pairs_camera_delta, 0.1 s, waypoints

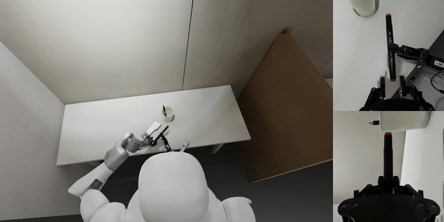R -32 170 1224, -43 -79 43, 0 48 88, 15. L -87 192 1164, 32 8 94, 77 56 -31, 28. Camera 1247, 0 -48 -88

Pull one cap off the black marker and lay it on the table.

R: position x=-1 y=+0 z=+0 rotation rx=+0.1 ry=+0.0 rz=+0.4 grip=-15 | L: position x=+10 y=-2 z=+16 rotation rx=+0.0 ry=-0.1 rz=+0.0 grip=+1
